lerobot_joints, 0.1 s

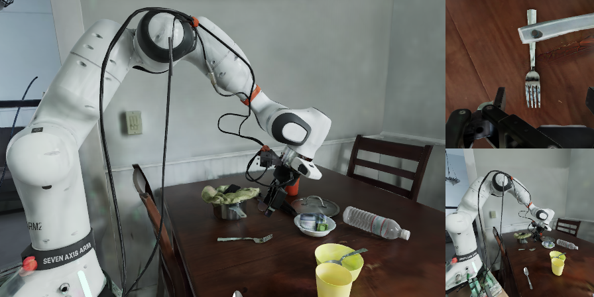R joints -15 35 -8 -100 20 109 19, 527 -161 113, -29 37 -88, 79 61 0, 89. Camera -109 -628 496, 68 70 -22, 71 -70 -4
{"j1.pos": -15.5, "j2.pos": 34.9, "j3.pos": -8.1, "j4.pos": -99.7, "j5.pos": 19.8, "j6.pos": 108.6, "j7.pos": 19.4, "grip.pos": 100}

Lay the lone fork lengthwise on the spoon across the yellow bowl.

{"j1.pos": -15.3, "j2.pos": 34.7, "j3.pos": -8.1, "j4.pos": -100.7, "j5.pos": 19.9, "j6.pos": 109.3, "j7.pos": 19.2, "grip.pos": 55}
